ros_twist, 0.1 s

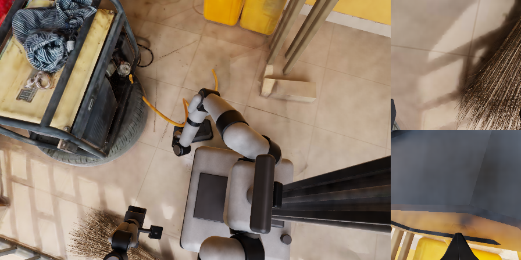R 248 -338 69, -32 -60 -74, 95 -23 -22, 0. L 367 156 315, 4 -4 -100, 3 100 -4, 89. Camera 151 62 1335, 5 -30 -95, -99 -16 0

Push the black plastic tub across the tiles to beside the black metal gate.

right_twist: {linear: {x: -0.011, y: -0.008, z: 0.021}, angular: {x: -0.03, y: 0.04, z: -0.04}}
right_gripper: {position: 0.000}
left_twist: {linear: {x: 0.000, y: 0.000, z: 0.000}, angular: {x: 0.00, y: 0.00, z: 0.00}}
left_gripper: {position: 0.089}
